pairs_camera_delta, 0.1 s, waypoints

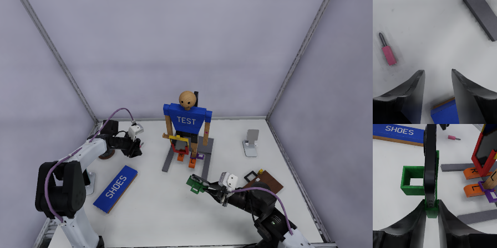R 78 239 651, -87 -26 41, 45 -75 48, 16. L -247 136 888, 59 14 80, 65 51 -57, 34. Camera 836, 0 -69 -72

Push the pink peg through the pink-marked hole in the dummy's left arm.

R: position x=+0 y=+0 z=+0 rotation rx=+0.5 ry=-0.3 rz=+0.0 grip=-16 | L: position x=-33 y=-4 z=+35 rotation rx=-1.6 ry=-10.1 rz=-3.9
